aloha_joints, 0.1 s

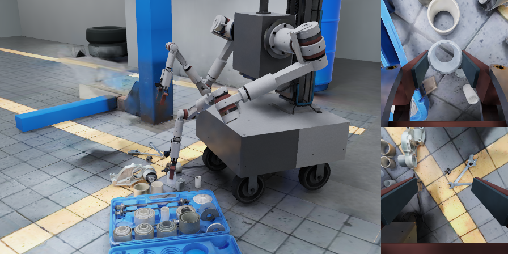R joints 113 -72 -80 -118 21 126 2, 396 -402 360, 28 1 -96, -1 -100 -1, 78. L joints 23 100 29 -66 -68 56 -67, 444 -24 106, 13 -5 -99, -39 -92 0, 46. Camera 935 1620 980, -32 -88 -34, -94 34 0
[0.410, 1.737, 0.503, -1.147, -1.181, 0.970, -1.163, 0.59, 1.977, -1.263, -1.404, -2.062, 0.361, 2.205, 0.031, 1.00]

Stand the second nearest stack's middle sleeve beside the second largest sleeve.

[0.419, 1.738, 0.509, -1.142, -1.167, 0.966, -1.171, 0.45, 1.977, -1.263, -1.404, -2.062, 0.361, 2.205, 0.031, 1.00]
